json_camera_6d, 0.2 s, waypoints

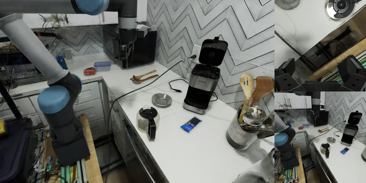R -45 -136 647, -4 82 56, -21 55 -81, 85. Camera 570, 1 -83 -56
{"arm": {"position": [-0.045, -0.136, 0.647], "rotation": [0.976, 0.151, -0.154, -0.212, 0.546, -0.811], "gripper": 0.085}}

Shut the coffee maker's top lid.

{"arm": {"position": [0.050, -0.191, 0.645], "rotation": [0.999, -0.044, 0.001, 0.029, 0.649, -0.760], "gripper": 0.085}}
